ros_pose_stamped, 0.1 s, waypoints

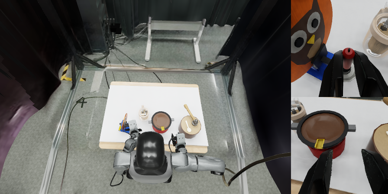R 199 -165 187, 89 17 -43, 18 -98 -1, 37. L 280 126 149, 83 20 -51, 24 -97 0, 13. Camera -124 22 1224, 50 1 -87, 2 -100 0
right_pose: {position: {x: 0.1989, y: -0.1647, z: 0.1870}, orientation: {x: -0.841, y: -0.073, z: -0.533, w: 0.054}}
right_gripper: {position: 0.0375}
left_pose: {position: {x: 0.2803, y: 0.1256, z: 0.1489}, orientation: {x: -0.864, y: -0.104, z: -0.489, w: 0.058}}
left_gripper: {position: 0.0134}

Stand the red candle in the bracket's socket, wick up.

right_pose: {position: {x: 0.1998, y: -0.1650, z: 0.1877}, orientation: {x: -0.841, y: -0.073, z: -0.533, w: 0.053}}
right_gripper: {position: 0.0379}
left_pose: {position: {x: 0.2803, y: 0.1256, z: 0.1409}, orientation: {x: -0.865, y: -0.094, z: -0.490, w: 0.056}}
left_gripper: {position: 0.0000}
